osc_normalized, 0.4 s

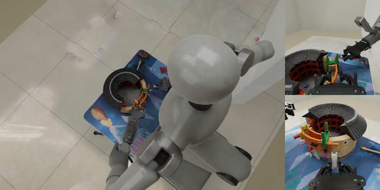R 242 -135 110, 66 66 -36, 71 -70 2, 13. L 235 33 186, 35 -93 -9, -94 -35 0, 17. Camera 14 285 1431, 19 -23 -95, -78 -63 0

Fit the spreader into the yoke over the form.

[0.018, 0.025, 0.138, 0.009, -0.500, 0.639, 1.00, 0.000, 0.000, 0.000, 0.000, 0.000, 0.000, 0.51]
